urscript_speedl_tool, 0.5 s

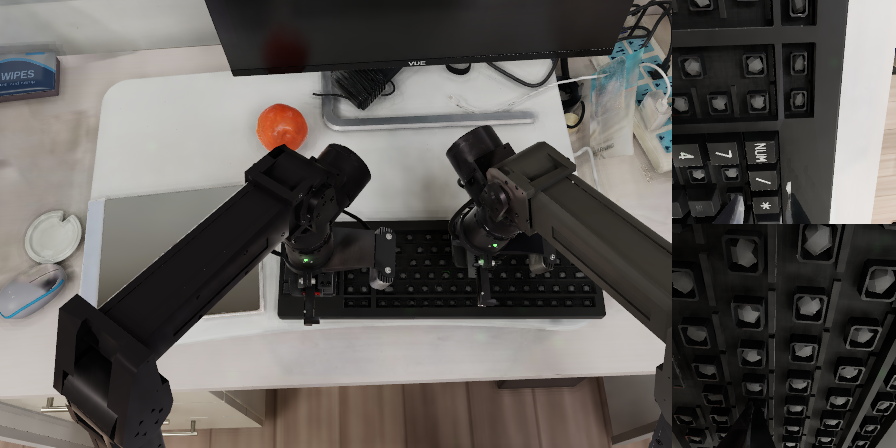R 97 843 311, -24 97 0, -2 0 -100, 0. L -92 816 278, -1 100 -8, -1 -8 -100, 24. Camera 867, -7 91 40, 100 8 0

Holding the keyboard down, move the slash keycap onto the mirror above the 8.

speedl(in_tool([0.000, -0.001, 0.000, 0.00, 0.00, 0.00]), a=5) # right
rq_move(255) # right
speedl(in_tool([-0.001, -0.003, 0.009, 0.00, 0.00, 0.00]), a=5) # left
rq_move(189) # left
